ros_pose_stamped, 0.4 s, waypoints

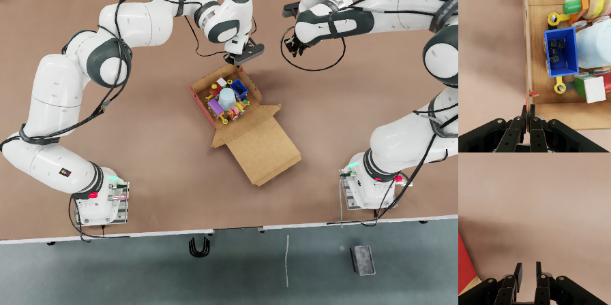R 456 -282 167, -1 0 -100, 23 -97 0, 24. L 476 -50 88, -1 -1 -100, -42 91 -1, 6. Camera -255 16 1139, 31 0 -95, -6 -100 -1
right_pose: {position: {x: 0.4560, y: -0.2819, z: 0.1665}, orientation: {x: -0.993, y: -0.117, z: 0.004, w: 0.000}}
right_gripper: {position: 0.0235}
left_pose: {position: {x: 0.4759, y: -0.0504, z: 0.0875}, orientation: {x: 0.216, y: -0.976, z: 0.004, w: 0.004}}
left_gripper: {position: 0.0064}

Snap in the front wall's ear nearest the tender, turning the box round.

right_pose: {position: {x: 0.4544, y: -0.2816, z: 0.1684}, orientation: {x: -0.992, y: -0.124, z: 0.004, w: 0.001}}
right_gripper: {position: 0.0236}
left_pose: {position: {x: 0.4722, y: -0.0651, z: 0.0807}, orientation: {x: 0.154, y: -0.988, z: -0.003, w: 0.000}}
left_gripper: {position: 0.0000}
